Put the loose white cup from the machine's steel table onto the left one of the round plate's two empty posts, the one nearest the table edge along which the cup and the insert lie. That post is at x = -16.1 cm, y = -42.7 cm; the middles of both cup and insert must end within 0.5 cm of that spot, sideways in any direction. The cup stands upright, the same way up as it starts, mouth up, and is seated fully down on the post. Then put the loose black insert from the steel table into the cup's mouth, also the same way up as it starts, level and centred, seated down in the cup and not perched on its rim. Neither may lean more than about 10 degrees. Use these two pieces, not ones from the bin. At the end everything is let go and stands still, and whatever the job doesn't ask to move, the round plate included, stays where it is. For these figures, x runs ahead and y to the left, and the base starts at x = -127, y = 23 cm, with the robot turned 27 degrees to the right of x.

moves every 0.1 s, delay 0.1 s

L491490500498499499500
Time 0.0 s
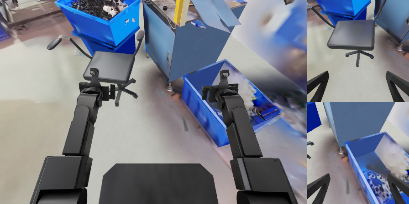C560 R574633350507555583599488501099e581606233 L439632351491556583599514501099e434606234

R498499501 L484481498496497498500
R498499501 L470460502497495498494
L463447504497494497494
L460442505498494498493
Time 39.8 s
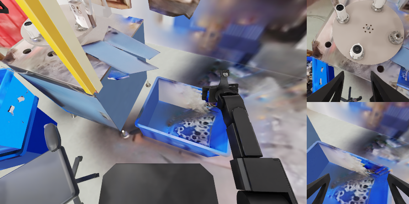C560 R572632349507555583599488500099e579606232 L386552359498579562600499504045e373539256

hold
hold
hold
hold
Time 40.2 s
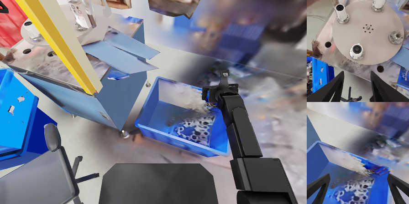C560 R572632349507555583599488500099e579606232 L386552359498579562600499504045e373539256

hold
hold
hold
hold
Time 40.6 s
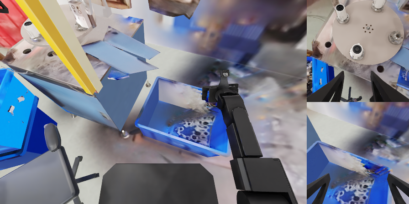C560 R572632349507555583599488500099e579606232 L386552359498579562600499504045e373539256

done
